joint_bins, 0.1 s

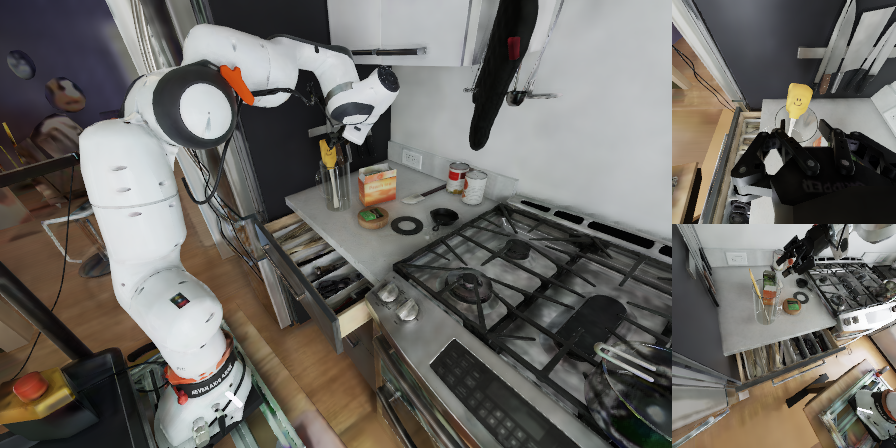R joints 13 12 -7 -98 57 115 81, 653 253 279, 13 76 -63, 99 -16 0, 62. Camera 43 -478 593, 50 66 -57, 75 -66 -10

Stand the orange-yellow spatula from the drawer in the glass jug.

done
